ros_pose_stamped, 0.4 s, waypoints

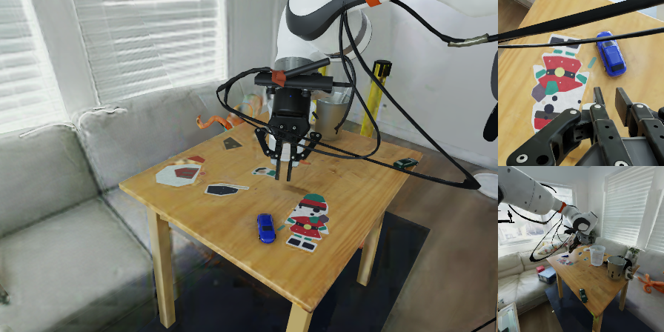R 564 126 79, -22 54 -81, 93 36 -2, 20. Camera 323 605 420, 48 -71 -52, -83 -56 0
pose: {position: {x: 0.5643, y: 0.1257, z: 0.0789}, orientation: {x: -0.540, y: -0.784, z: -0.166, w: 0.256}}
gripper: {position: 0.0196}

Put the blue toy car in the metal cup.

pose: {position: {x: 0.5653, y: 0.1603, z: 0.0592}, orientation: {x: -0.502, y: -0.787, z: -0.192, w: 0.303}}
gripper: {position: 0.0194}
